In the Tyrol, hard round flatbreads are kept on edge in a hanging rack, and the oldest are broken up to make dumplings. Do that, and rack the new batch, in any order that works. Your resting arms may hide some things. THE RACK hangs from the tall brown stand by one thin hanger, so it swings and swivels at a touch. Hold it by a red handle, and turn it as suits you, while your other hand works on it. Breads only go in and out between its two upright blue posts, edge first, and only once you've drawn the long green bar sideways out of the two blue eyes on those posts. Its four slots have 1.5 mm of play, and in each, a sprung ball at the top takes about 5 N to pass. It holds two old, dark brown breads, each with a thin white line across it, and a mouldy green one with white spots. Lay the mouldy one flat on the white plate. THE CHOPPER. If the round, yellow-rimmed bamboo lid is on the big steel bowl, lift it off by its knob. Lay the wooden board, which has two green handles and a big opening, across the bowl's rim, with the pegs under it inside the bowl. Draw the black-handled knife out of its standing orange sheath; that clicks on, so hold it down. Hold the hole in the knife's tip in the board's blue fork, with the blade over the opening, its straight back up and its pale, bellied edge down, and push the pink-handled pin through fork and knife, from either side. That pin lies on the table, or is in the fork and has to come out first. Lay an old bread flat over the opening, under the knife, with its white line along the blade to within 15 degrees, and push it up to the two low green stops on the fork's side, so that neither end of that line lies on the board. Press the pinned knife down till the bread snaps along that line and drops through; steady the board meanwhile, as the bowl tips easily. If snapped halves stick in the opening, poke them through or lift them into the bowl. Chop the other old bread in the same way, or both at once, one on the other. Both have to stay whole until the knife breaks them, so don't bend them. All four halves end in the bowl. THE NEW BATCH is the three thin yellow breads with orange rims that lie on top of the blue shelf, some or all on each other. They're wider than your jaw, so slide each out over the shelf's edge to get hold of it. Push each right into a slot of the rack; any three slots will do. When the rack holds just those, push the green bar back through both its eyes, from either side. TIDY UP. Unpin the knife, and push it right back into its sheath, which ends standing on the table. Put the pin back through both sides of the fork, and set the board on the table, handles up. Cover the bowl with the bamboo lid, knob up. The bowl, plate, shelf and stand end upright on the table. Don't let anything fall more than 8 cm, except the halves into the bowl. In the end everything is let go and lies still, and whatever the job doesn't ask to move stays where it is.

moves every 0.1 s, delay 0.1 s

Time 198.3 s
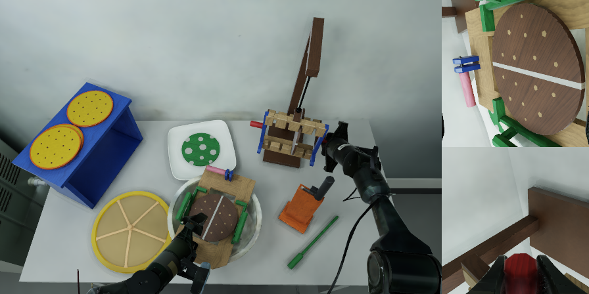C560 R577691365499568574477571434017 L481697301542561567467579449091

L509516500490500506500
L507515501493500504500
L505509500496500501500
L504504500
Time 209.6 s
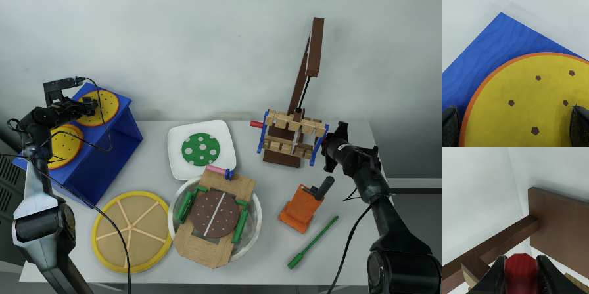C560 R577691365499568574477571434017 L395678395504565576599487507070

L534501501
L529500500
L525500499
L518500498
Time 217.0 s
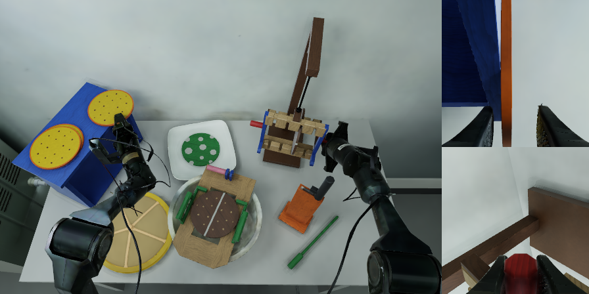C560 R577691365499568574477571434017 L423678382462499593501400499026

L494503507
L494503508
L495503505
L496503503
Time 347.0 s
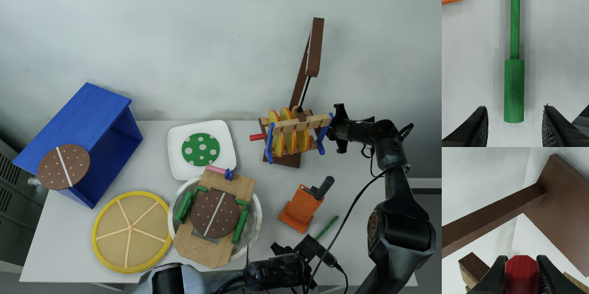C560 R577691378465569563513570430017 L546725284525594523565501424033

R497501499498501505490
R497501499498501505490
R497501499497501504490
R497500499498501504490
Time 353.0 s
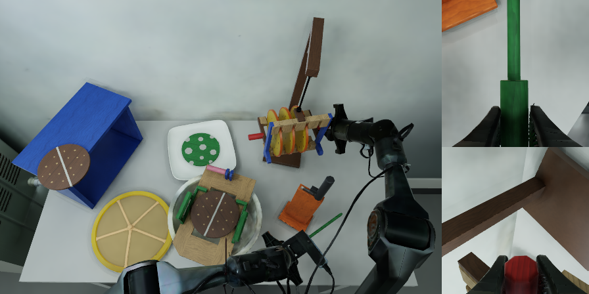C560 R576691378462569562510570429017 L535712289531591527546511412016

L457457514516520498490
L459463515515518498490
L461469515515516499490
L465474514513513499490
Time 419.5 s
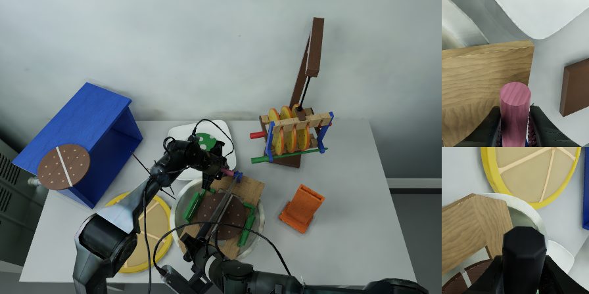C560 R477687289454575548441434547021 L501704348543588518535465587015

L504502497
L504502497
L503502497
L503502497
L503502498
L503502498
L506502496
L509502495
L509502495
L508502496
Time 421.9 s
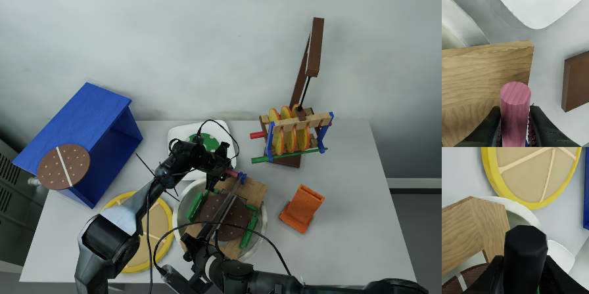C560 R477687289454575548441434547021 L503704347542589519538463585015

L506503495497498498490
L506504495497498498490
L506504494497498499490
L506504494497498499490
L508504494497498499490
L509503493497498499490
L511503492497498499490
L512503492497498498490
L511503493497498498490
L509503493496497498490
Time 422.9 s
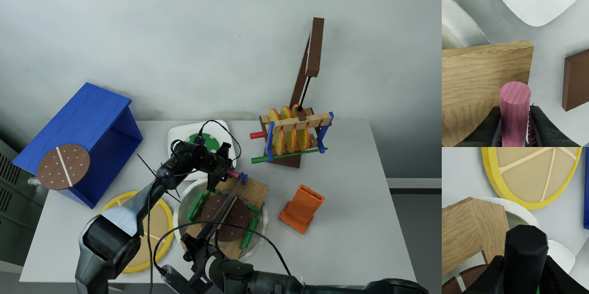C560 R477687289454575548441434547021 L504704347542589520539463584015

R499498500 L508503493496497498490
R499498500 L508503494496497498490
R499498500 L508503494496497498490
R499498500 L508503494496497498490
R499498500 L508503494496497498490
R499498500 L508503494496497498490
R499498500 L509503493496497498490
R499498500 L511503493497497498490
R499498500 L512503492497497498490
R499498500 L513503491496497498490
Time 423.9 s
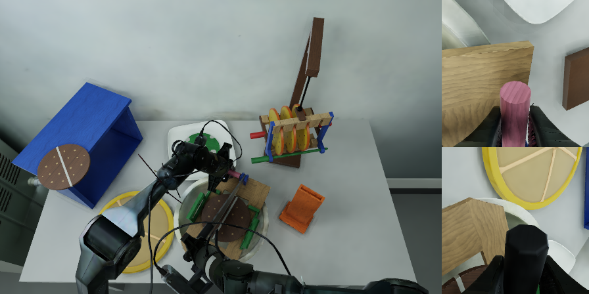C560 R477687289454575547441434547022 L505704346542589520539462584015

R498498500 L512503492496497498490
R498498500 L510503493496497498490
R499498500 L509503493496497498490
R499498500 L509503493495496498490
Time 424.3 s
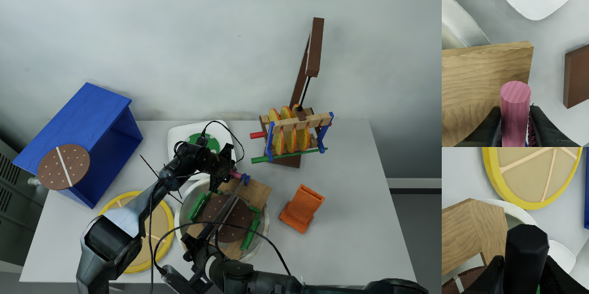C560 R477687289454575547441434547022 L506704346542589520540462583015

R498498501 L509503493495496498490
R498498501 L508503493495496497490
R498497500 L508503494496496497490
R498497500 L508503494496496497490
R498498500 L509503493496496498490
R498498500 L511503492496497498490
R498498500 L513503491496497498490
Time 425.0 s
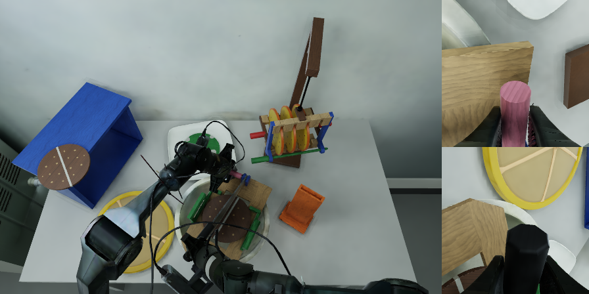C560 R477688289454575547441434547022 L506704346541589521540462583015

R498498500 L514503491496497498490
R498498500 L512503491496496497490
R498498500 L511503492495496497490
R498497500 L510503492495496497490
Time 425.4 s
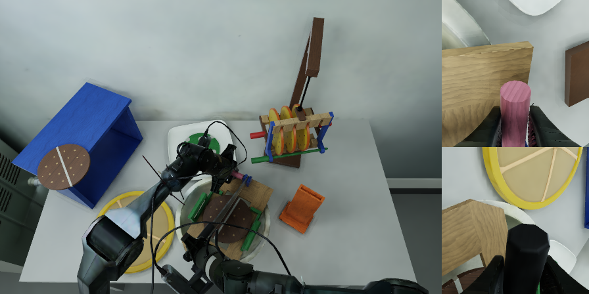C560 R477688289454575547441434547022 L507704346541589521541462583015

R498497500 L510503492495495497490
R498498500 L510503492495495497490
R498497500 L509503493495495497490
R498497500 L509503493495496497490
R498498500 L510503493495496497490
R498498500 L511503492495496497490
R498497500 L512503491496496497490
R498497500 L514503491496496497490
R498497500 L515503490496496497490
R498497500 L514503491495496497490
R498497500 L512503491495495497490
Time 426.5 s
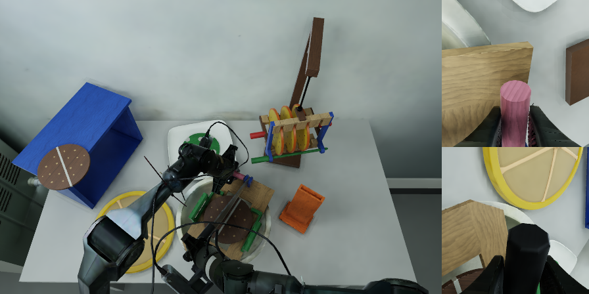C560 R477688289454575547441434548022 L508704345541589521542461582015

R498497501 L511503492495495497490
R498497501 L510503492495495497490
R498497501 L510503492495495497490
R498497500 L510503492495495497490
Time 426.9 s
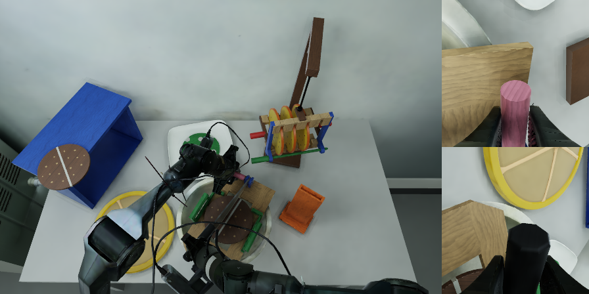C560 R477688289454575547441435548022 L509704345540589521542461582015

R498497500 L510503492495495497490
R498497500 L510503492495495497490
R498497501 L512502492495495497490
R498497501 L513502491495496497490
R498497501 L515502490495496497490
R498497500 L515503489496496497490
R498497500 L514503490495495497490
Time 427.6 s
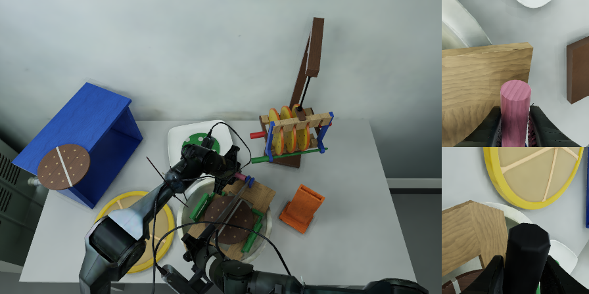C560 R477688289454575547441435548023 L509704344540589521543461581015

R498497501 L513503491495495496490
R498497501 L512503491495495496490
R498497501 L511503492495495496490
R497497500 L511503492495495496490
R497497500 L511503492495495496490
R498497501 L511503492495495496490
R498497501 L511503492495495496490
R498497501 L512503491495495497490
R497497500 L514503490495495497490
R497497500 L515503490495495497490
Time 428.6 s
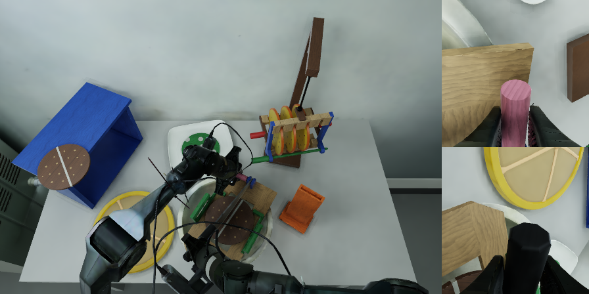C560 R477688289454575547441435548023 L510704344540589522544461581015

R498497501 L516503489495495497490
R497497501 L514503490495495496490
R497496501 L513503490495495496490
R497496501 L512503491495495496490
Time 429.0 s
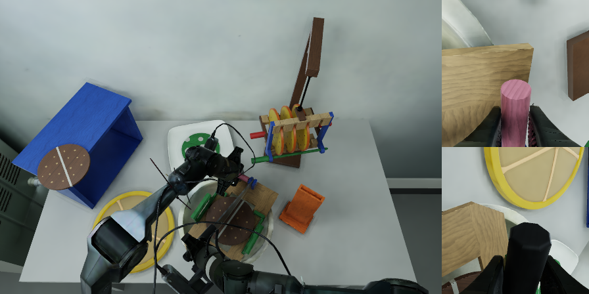C560 R477688289455576547442435548023 L511704344539589522545460580015

R497496501 L512503491495495496490
R497496500 L512503491495495496490
R497496500 L512503491495494496490
R497496501 L512503491495494496490
R497496501 L512503491495494496490
R497496501 L512503491494495496490
R497496501 L512503491494495496490
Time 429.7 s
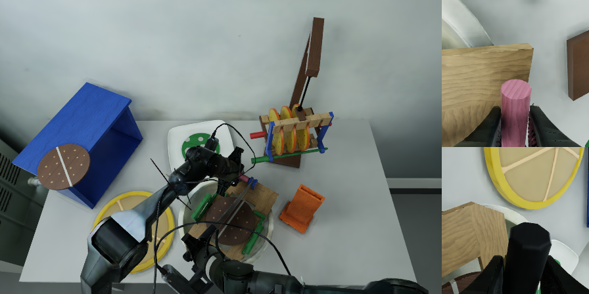C560 R477688289455576547442435548023 L511704343539589522545460580015

R497496501 L513503490495495496490
R497496501 L515503490495495496490
R497496501 L516503489495495496490
R497496501 L517503488495495496490
R497496501 L516503489495495496490
R497496501 L515503490495495496490
R497496501 L514503490495494496490
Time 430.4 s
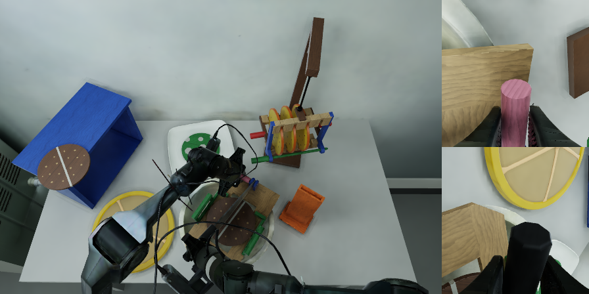C560 R477688288455576547442435549023 L512704343539589523546460579015

R497496501 L514503490494494496490
R497496501 L513503490494494496490
R497496501 L513503490494494495490
R497496501 L513503490494494495490
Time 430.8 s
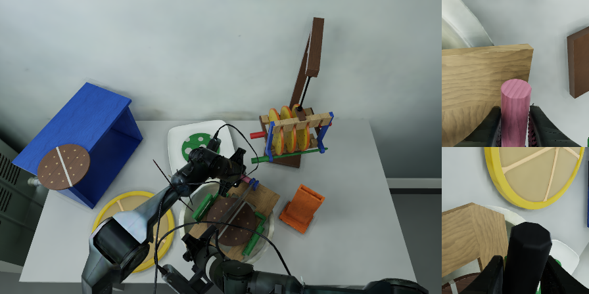C560 R477688288455576547442435549023 L513704343539589523546460579015

R497496501 L513503490494494495490
R497496501 L507502495496496497490
R497496501 L501501498497497498490
R497496501 L498500500498498499490
R497496501 L495500502499499499490
R497496501 L495500502
R498496501 L494500502
R498496501 L492500503
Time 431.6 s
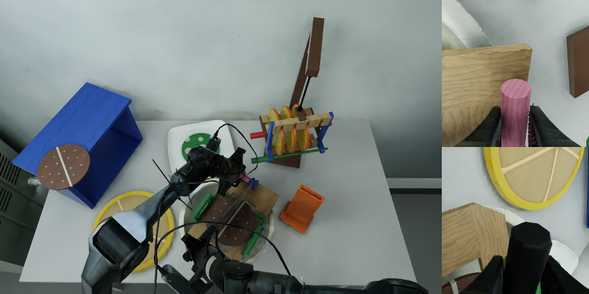C560 R477688288454576547442435548023 L512704343539589522547460579015

R498496501 L491500503
R498496501 L489500504
R499497501 L488500505
R500497501 L489500505
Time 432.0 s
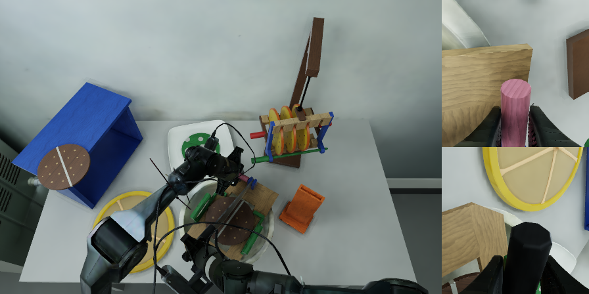C560 R477688289453575547441434546023 L511703344540589522545460579015

R500498501 L490501504
R501498501 L491502503
L492502503
L492502503
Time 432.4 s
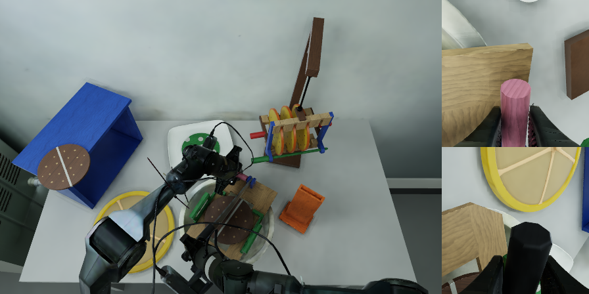C560 R476687289453575547441434546023 L510703344540589522545460580015

L492502503
L493502502
L495502502
L496502502
R502501500 L497503501
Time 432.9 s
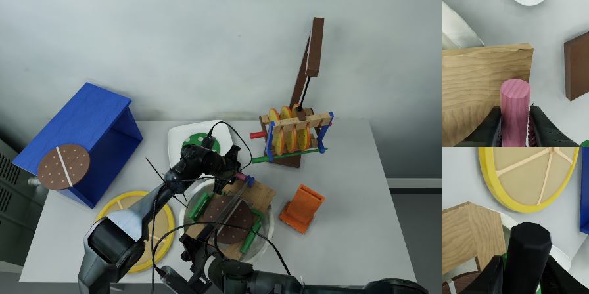C560 R476687289452574547441433545023 L509703344540589522544460580015

R502501500 L497502501
R502501500 L498502501
R502501500
R502501500
R502501500
R502501500
R502501500
R502501500
R502501501
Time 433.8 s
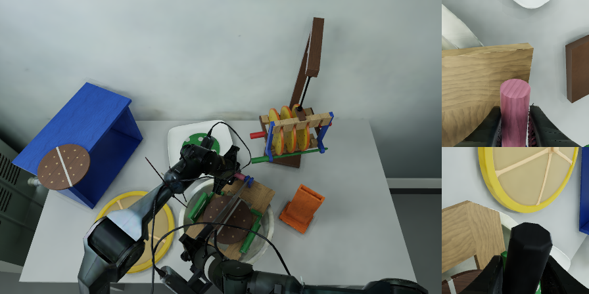C560 R476687289452574547441433545023 L509704344540589522544460580015

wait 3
R502503502
R503504503
R503505503
R504507504
R503507504
R503507503
R503507503
R504507503
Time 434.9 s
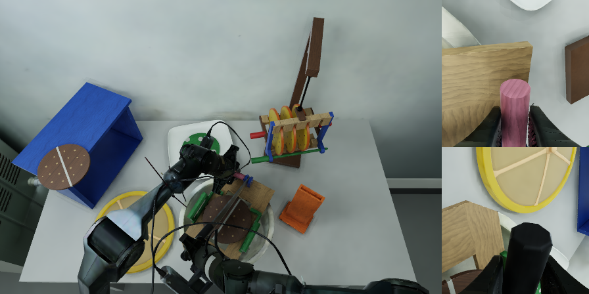C560 R476687289452573547441432544023 L508703345540589522544460580015

R504507503
R504507503
R503507503
R503505502 L501498499
R502504501 L501497499
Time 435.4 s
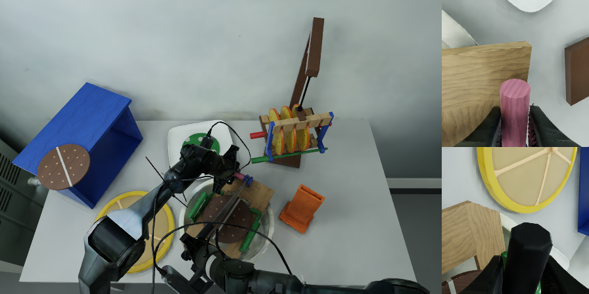C560 R476687289451573547441432544023 L508704345540589523544460580015

R502504501 L501497499
R502503501 L501497499
R503502500498501501490 L501500499
R504500498497501503490 L500501500499500500490
R505500497496502504490 L500501500
R506500496495503505490 L500502500498500501490
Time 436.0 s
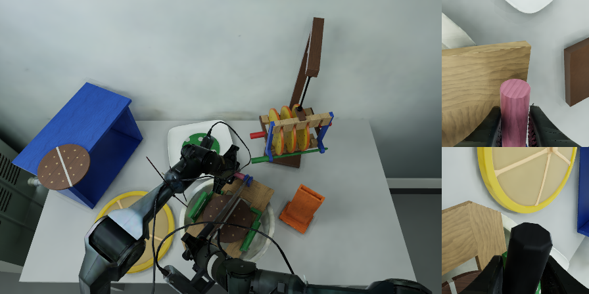C560 R477687289450573547442431544023 L508705346540589523544460580015

R507501495494503505490
R508502494492504505490 L500501500
R508502494492505505490
R509503493491505505490
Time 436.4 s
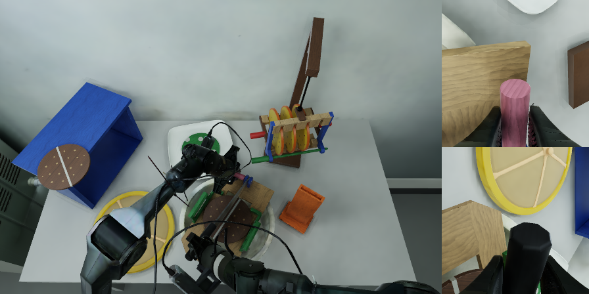C560 R479686288446571545445430546023 L509706346539590522544461581015

R506504494492505504490 L500498500
R504504496493505503490 L500497500
R502504496494505502490 L500497500
R502504497494505502490 L500497500
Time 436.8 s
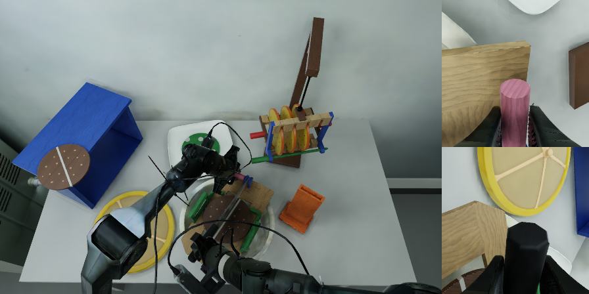C560 R480686288445571544447430547022 L509706346539590521545462581015

R502504497494505501490 L500498500
R502505497494504501490
R502504497495504501490
R502503498497503500490
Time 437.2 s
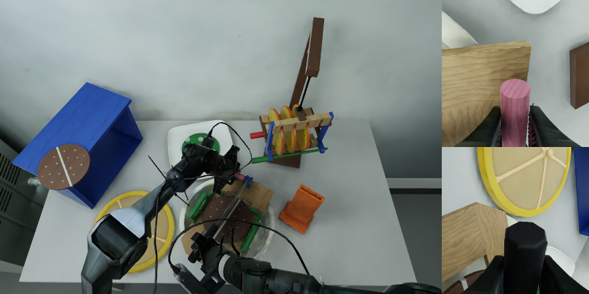C560 R480687287445572543449430550021 L509706345539590521545462581015

R501502499
R501502499
hold
hold
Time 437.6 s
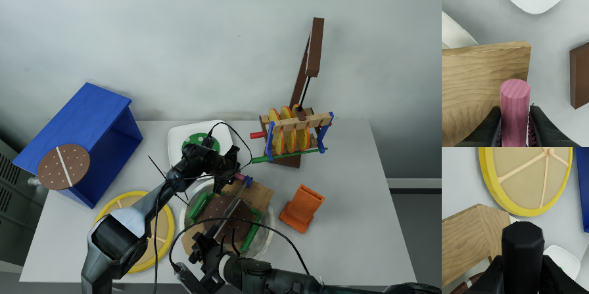C560 R480687287445572543450431552020 L509706345539590521545462581015

hold
R500500500 L500499500500500500514
R499500501 L500500500500500500512
R499505499502500500490 L502503501497503496509
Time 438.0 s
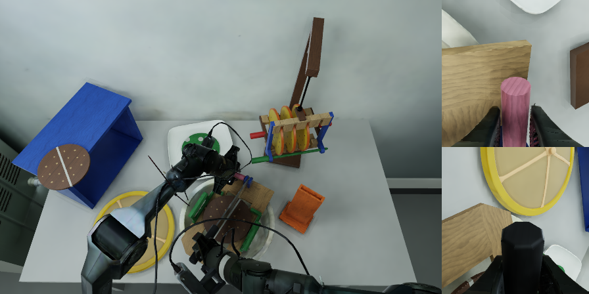C560 R481687287447573543449432552020 L508706344538591519546464581027

R497508497504499500490 L504507504495505493500
R496512497505499499490 L505510505493507491500
R495513496505498498490 L502515507492506492500
R494512496505498499490 L500516506494504495500
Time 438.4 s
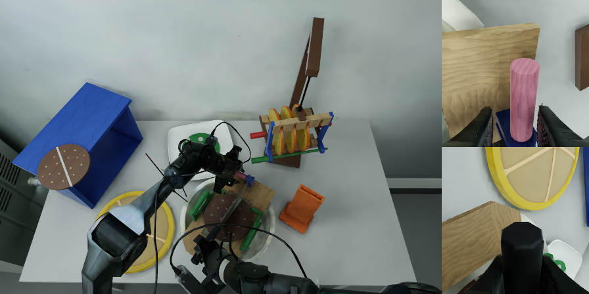C560 R481691287449572547448431549020 L511705344548587511548464580027

R494512495505499499490 L499515505495503497500
R495511496504499499490 L497514505497501499500
R497510496502499498490 L496513505
R500513495500499497490 L494515504498499502500
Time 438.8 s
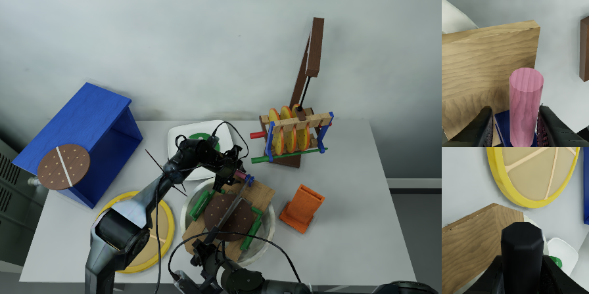C560 R481693287450570551448428547020 L512706344551586507550464579027

R503517495499499495490 L493518503497499503500
R506521495498500494490 L492519503497499503500
R507525495498500493490 L491521503497499504500
R507528494498500492490 L491520502497499504500
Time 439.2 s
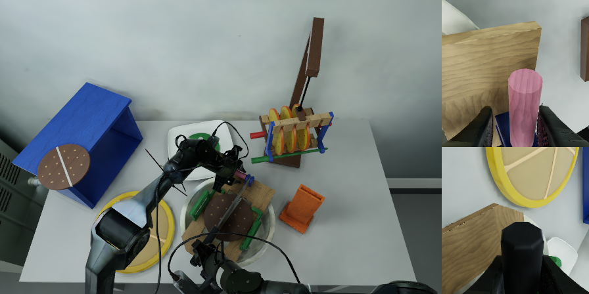C560 R481693287450570551448428547020 L512707344551586506550465579027

R507530494499500492490 L492519502497499503500
R505530493501500492490 L493515503498499502500
R503528493502499493490 L494512504
R500523495503500496490 L496510504499499501500
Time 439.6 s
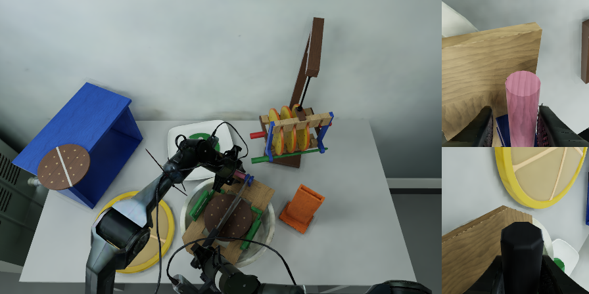C560 R481698286453571553443430543020 L511707344551586506550465579027

R497517496504500498490 L497508504
R496517497505500498490 L497508504
R496517497506500498490 L497508504499498500500
R497516497506499497490 L497508505
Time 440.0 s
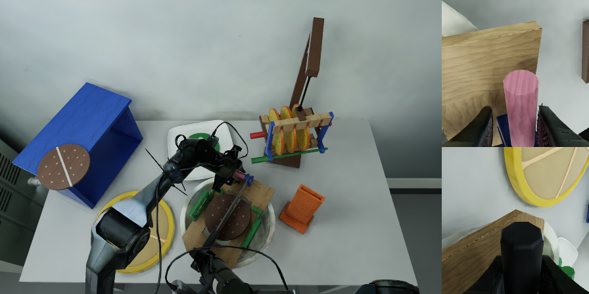C560 R480702286455568557442429539020 L511707344551586506550465579027

R497513497505499498490 L496508505
R497507497503499499490 L496509504
R498503497 L496509504
R498496497498499501490 L497508504
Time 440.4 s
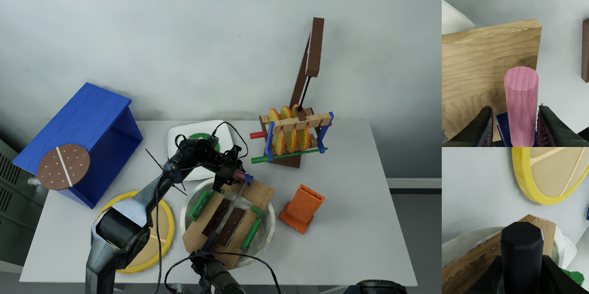C560 R480705287456567560441428536020 L512707344551586506550465580027

R498489497496498502490 L497507503
R498481496493498504490 L496504503
R497474497491498507490 L495501502
R496477497493499507490 L496500501
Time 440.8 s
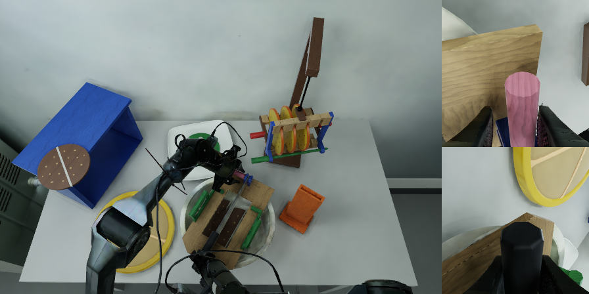C560 R480702286455569556441429539020 L511708345551586505549466580027

R496478497493499506490 L495498501
R497480498493499505490 L495497500
R496479498493499506490 L495496500
R496481498494499506490 L496495500
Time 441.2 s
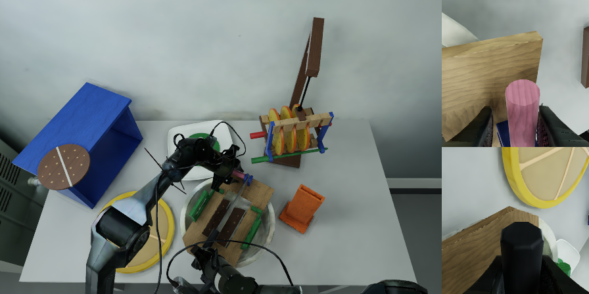C560 R481697287452571551443430544020 L510708345551586505549466581027

R496483498495499506490 L497494500
R497484499495500505490 L497494500
R497483499495500505490 L497493500
R496483499495500505490 L496493500
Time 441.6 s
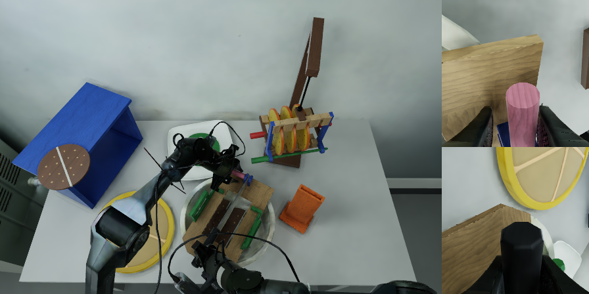C560 R481694287451572548444431546020 L510708345551586505549467581027

R497484499496500506490 L496492500
R496487499497500505490 L496492500
R496490499498500505490 L497493499
R495491499499500504490 L497493499
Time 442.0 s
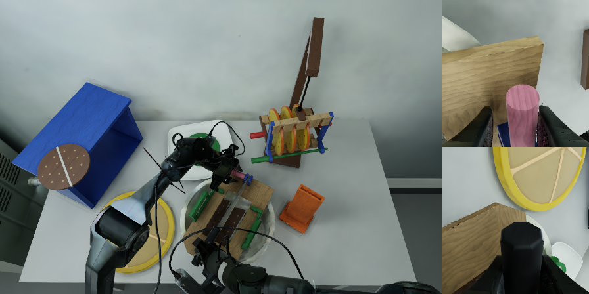C560 R482692287449573546445431548020 L509708346550586505548467581027

R495492499499500504490 L497493500
R495492498499500504490 L498494500
R496492499499500504490 L499496500
R496492499499500504490 L500498500
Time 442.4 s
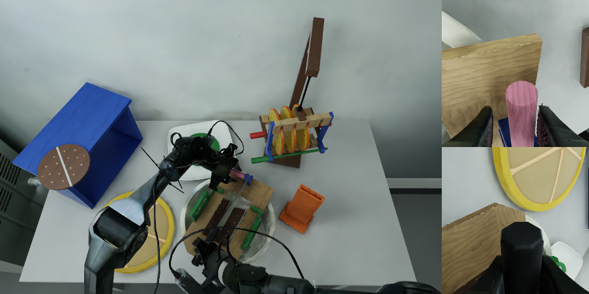C560 R481692287449573546446431548020 L509706345551586505549467581027

R496494498499500503490
R496496498
R497497498
R498499498
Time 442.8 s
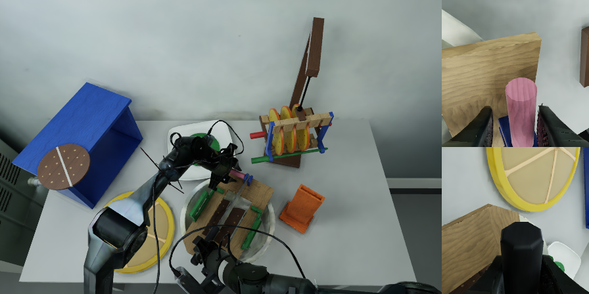C560 R481691287448572546448430549020 L509706345550586505549466581027

R498499498
R498499498
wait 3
L493488499
L486476497
L474472496504497500500
L465473497507494500500
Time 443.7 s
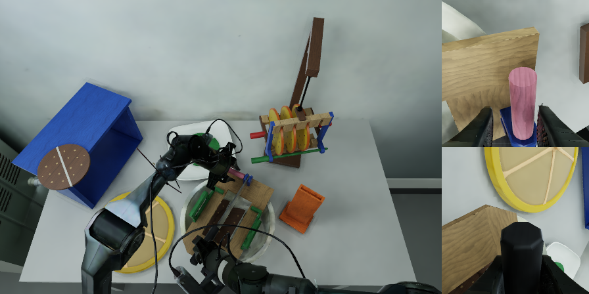C560 R481690287448572546448430549020 L505701343550586505549467580027

L464478499509492500500
R502496501498500501490 L462484501512490500500
R503492502496500502490 L460487501514488500500
R503490502496499502490 L464489502514488499500
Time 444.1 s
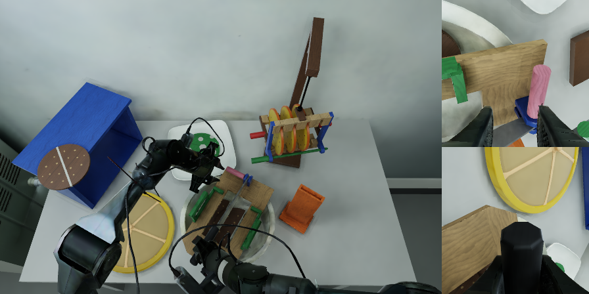C560 R481689287447572545448431550020 L492695341549586518542459581027

R504488503495499503490 L463490503516488499500
R504487504495499503490 L460491502517487499500
R503488503495500503490 L465492502515489500500
R503488504495500503490 L464492502515488500500
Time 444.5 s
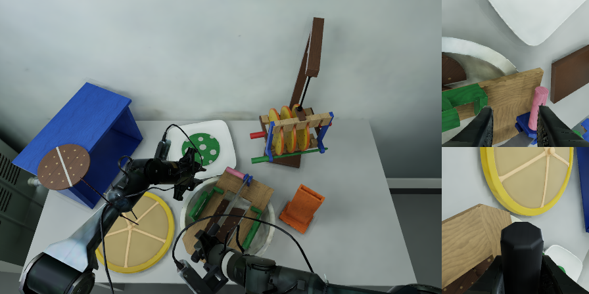C560 R482685288444572541451432554020 L480692339546581536532447578027

R504488504494500502490 L462492501517487500500
R504490503495500501490 L467493502515489500500
R505489503495500502490 L465492502516489500500
R505488504494500502490 L461491500517488500500
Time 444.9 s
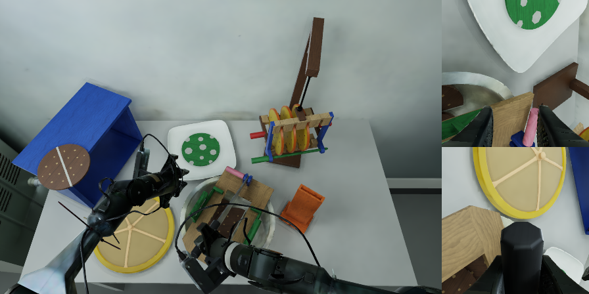C560 R482681289442572537453433558020 L469691338541575553524436573027

R505490504495499502490 L468492501514489500500
R505489504494499502490 L466492500515488500500
R505489504494500502490 L463491499516486500500
R504491503495500502490 L468492499514488500500
